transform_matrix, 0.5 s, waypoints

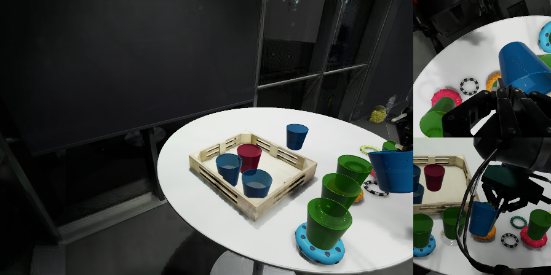R 398 9 175, -2 13 -99, 45 88 11, 6. Camera 286 563 448, 76 -42 -49, -51 -86 -4
matrix: -0.890 0.455 -0.023 0.398 0.448 0.884 0.132 0.009 0.080 0.107 -0.991 0.175; gripper: 0.006

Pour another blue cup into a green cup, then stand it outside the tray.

matrix: -0.782 0.486 -0.390 0.414 0.397 0.871 0.289 0.000 0.481 0.071 -0.874 0.157; gripper: 0.000
